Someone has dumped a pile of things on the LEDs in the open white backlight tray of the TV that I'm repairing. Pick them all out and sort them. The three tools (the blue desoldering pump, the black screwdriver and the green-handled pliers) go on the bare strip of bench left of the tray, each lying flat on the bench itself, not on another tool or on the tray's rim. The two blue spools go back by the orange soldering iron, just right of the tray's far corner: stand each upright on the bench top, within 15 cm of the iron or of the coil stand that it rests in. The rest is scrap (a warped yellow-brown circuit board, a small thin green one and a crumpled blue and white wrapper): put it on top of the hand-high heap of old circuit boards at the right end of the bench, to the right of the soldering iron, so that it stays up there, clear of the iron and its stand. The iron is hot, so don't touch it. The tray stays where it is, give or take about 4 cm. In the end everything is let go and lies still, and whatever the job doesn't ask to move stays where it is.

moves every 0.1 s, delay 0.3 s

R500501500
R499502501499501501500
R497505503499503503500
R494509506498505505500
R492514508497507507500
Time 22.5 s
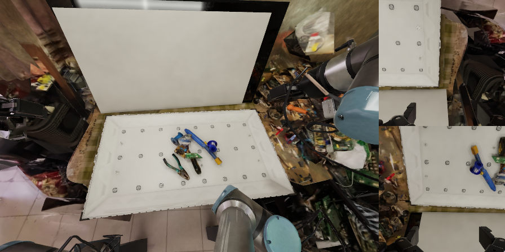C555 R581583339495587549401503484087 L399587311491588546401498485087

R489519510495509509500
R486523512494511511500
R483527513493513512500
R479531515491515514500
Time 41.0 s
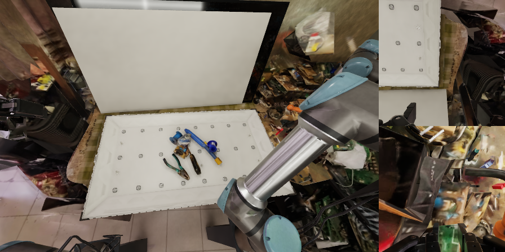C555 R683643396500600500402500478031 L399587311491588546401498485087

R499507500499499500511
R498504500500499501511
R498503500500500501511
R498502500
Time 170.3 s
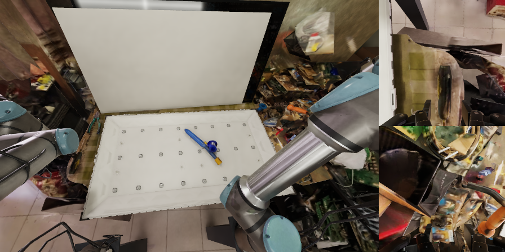C555 R686627390492598516407499463050 L375670315500600500400500492048

R464509503491523495500
R462509503491525494500
R460509502491527493500
R458509502492528492500
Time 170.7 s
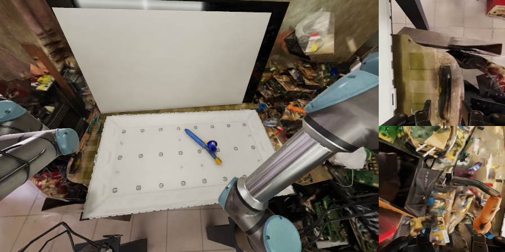C555 R679629391496599510403499477050 L375670315500600500400500492048

R457509501493530491500
R456508501494531489500
R455507500495532488500
R455506499496532486500
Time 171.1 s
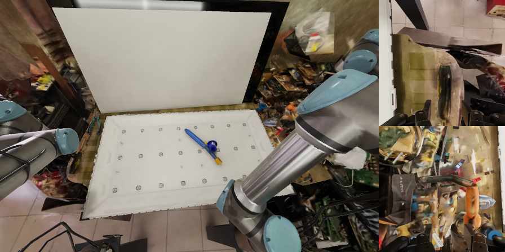C555 R670631392503600503400503499050 L375670315500600500400500492048

R454505498497533485500
R455504497499533484500
R455503496500533483500
R455502496502533482500
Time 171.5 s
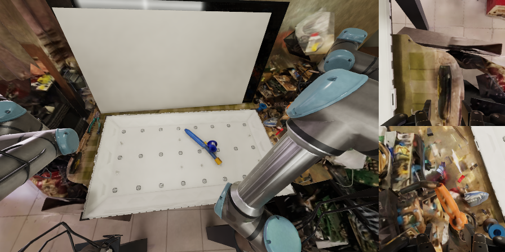C555 R659633391513599496404513525050 L375670315500600500400500492048

R456500495504533481500
R457499495506532481500
R458498494508531480500
R459497494509530480500
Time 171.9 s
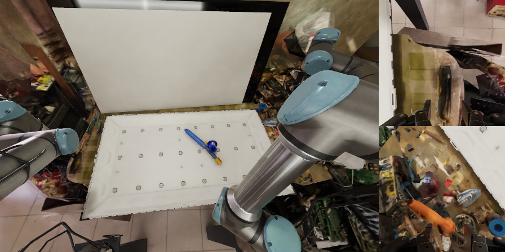C555 R648634390525596491417526550050 L375670315500600500400500492048

R461496493511529480500
R462495493512527481500
R464495493513526481500
R465494493514524482500
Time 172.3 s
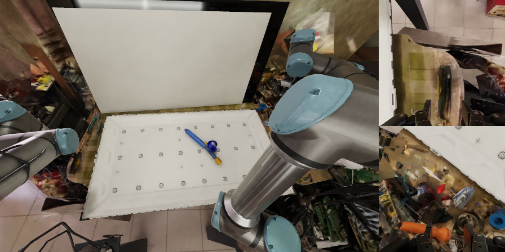C555 R638633389537592488438534571050 L375670315500600500400500492048

R467494493514522483500
R469493494515521484500
R472493494515519485500
R474493494514517486500
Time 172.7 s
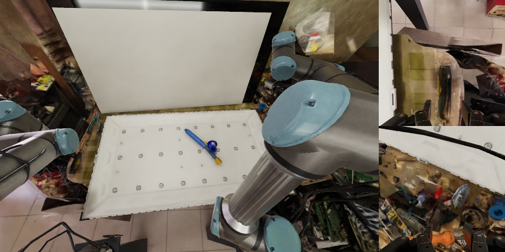C555 R630632387548587488461534586050 L375670315500600500400500492048

R476494494514515487500
R479494495512513489500
R482495496511511490500
R485496496510509492500
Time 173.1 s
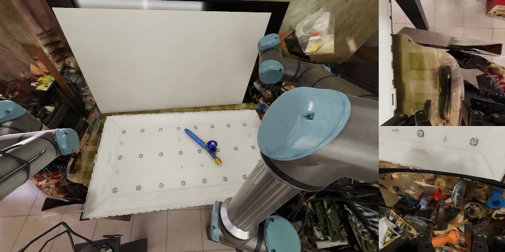C555 R623631386557581489480526594050 L375670315500600500400500492048

R488496497508507494500
R491497498506505496500
R494498499504503497500
R496499499502502498500
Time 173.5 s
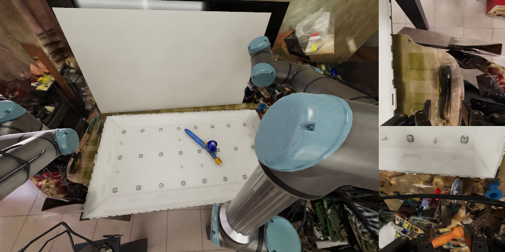C555 R618629384563577491491518598050 L375670315500600500400500492048

R498500500
hold
hold
hold
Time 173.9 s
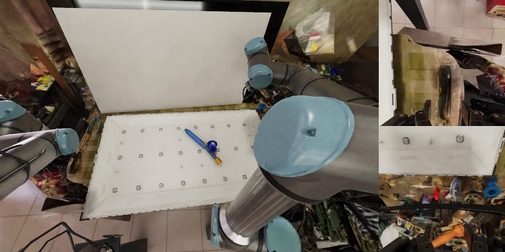C555 R617629384565576492495515599050 L375670315500600500400500492048

hold
hold
hold
hold
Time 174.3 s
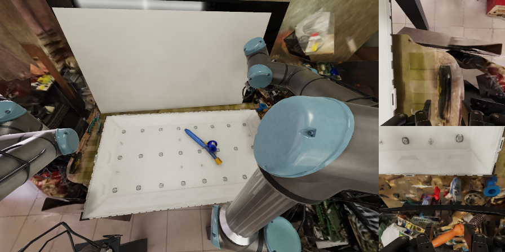C555 R617629384565576492496514599050 L375670315500600500400500492048

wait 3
R502505500
R504511501
R507516502
R509520502500500499500
R509520502
R509520502
R510521502500500498500
R510521502
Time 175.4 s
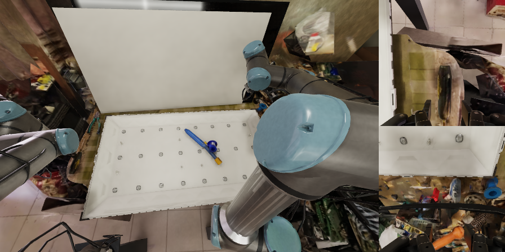C555 R618632385565575492495514599050 L375670315500600500400500492048

R510522502
R510522502500500498500
R510523502
R509520502
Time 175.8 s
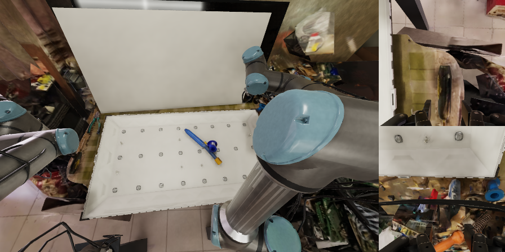C555 R620637385566575492495515599050 L375670315500600500400500492048

R509520502
R510520502500500498500
R510521502
R510522502
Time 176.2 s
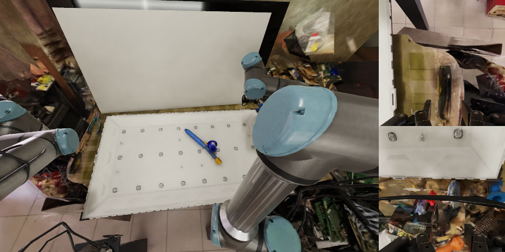C555 R622642386567574492495515599050 L375670315500600500400500492048

R511523502
R511523502500500498500
R510520502
R509520502
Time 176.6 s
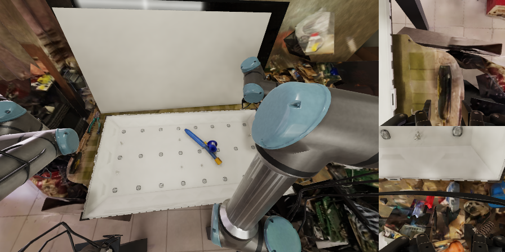C555 R624647386568573492495515599050 L375670315500600500400500492048

R509520502
R510521502500500499500
R510522502500499498500
R510522502
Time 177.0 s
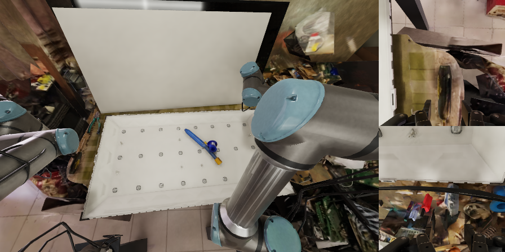C555 R626652387569572492495515599050 L375670315500600500400500492048

R510522502
R509520502
R509520501
R510520501500500499500
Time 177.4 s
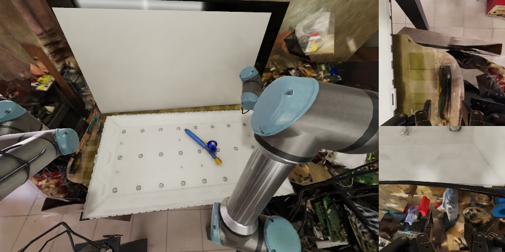C555 R628658388570571493495515599050 L375670315500600500400500492048

R510521501
R510522500500500498500
R509519500
R509519500
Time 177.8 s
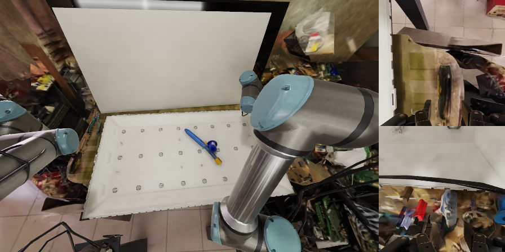C555 R630663388570571493495515599050 L375670315500600500400500492048

R509519499
R509518499
R509518498
R508517498
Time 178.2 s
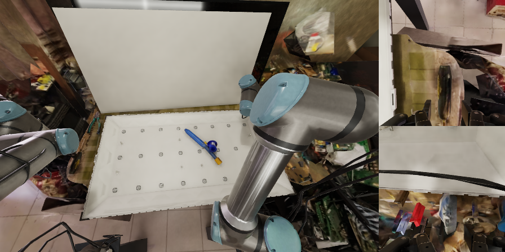C555 R632667389571570493495515599050 L375670315500600500400500492048

R508517498
R507515498
R507514498
R506513498
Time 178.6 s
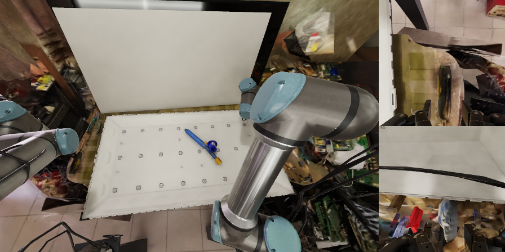C555 R634672388571570493495515599050 L375670315500600500400500492048

R506512498
R505511498
R505510498
R504509498
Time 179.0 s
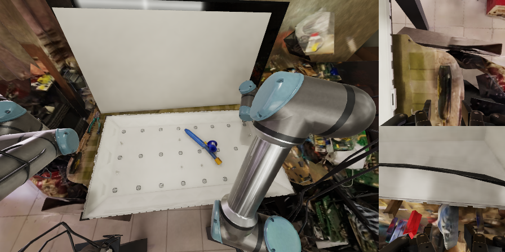C555 R636675388571570493495515599050 L375670315500600500400500492048

R504507499
R503506499
R503506499
R503505499
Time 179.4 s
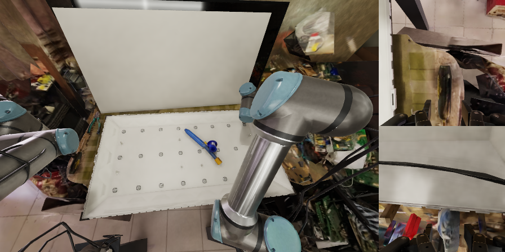C555 R637678388571570493495515599050 L375670315500600500400500492048

R503505499
R503505499
R503505499
R502504499
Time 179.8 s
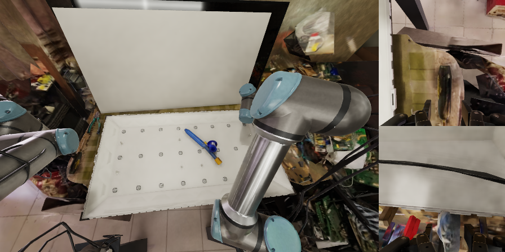C555 R637679388571570493495515599050 L375670315500600500400500492048

R502504499
R502504499
R502504499
R502504499
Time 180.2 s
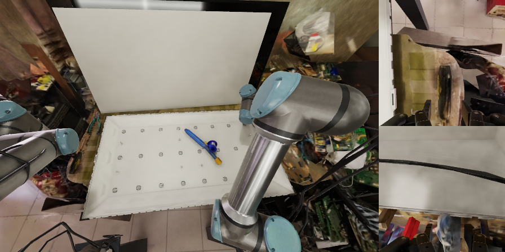C555 R638680387571570493495515599050 L375670315500600500400500492048

R502504499
R502504499
R502504499
R502504499
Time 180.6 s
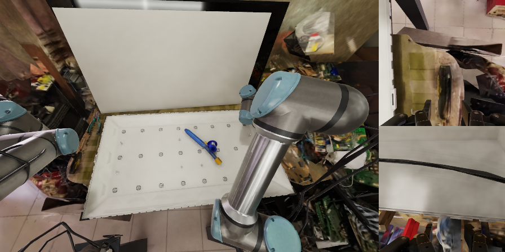C555 R638681387571570493495515599050 L375670315500600500400500492048

R502503499
R502502499
R501501499
hold
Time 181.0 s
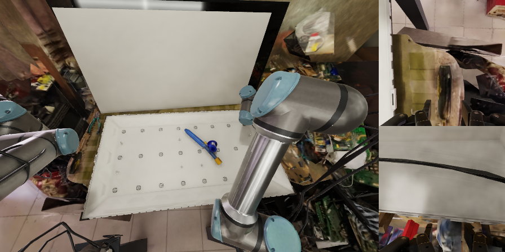C555 R638682387571570493495515599050 L375670315500600500400500492048

R501500499501501500460
R501500500501500500460
R500500500501500500460
hold
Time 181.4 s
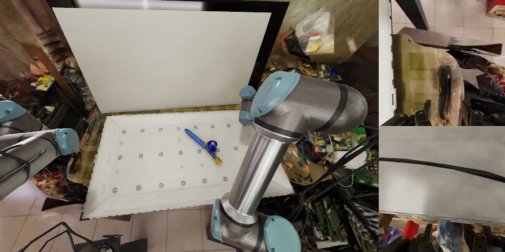C555 R639682387571570493495515599050 L375670315500600500400500492048

R500500500500500500460
R500500500500500500473
R500499500500500500480
R500499500500500500480
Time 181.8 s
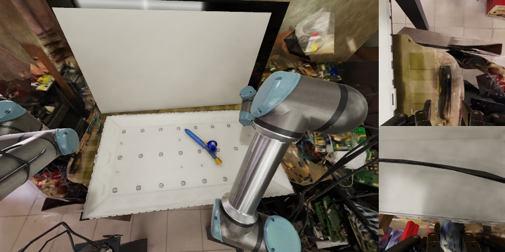C555 R639682387571570494495514599023 L375670315500600500400500492048

R500499500500500500480
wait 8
R499495500
R498489500
R498488500
R497484500
R496482500
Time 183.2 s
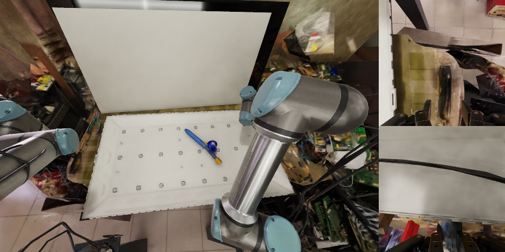C555 R639682387571570494495514599020 L375670315500600500400500492048

R495479500
R496482501
R495481500
R495480500
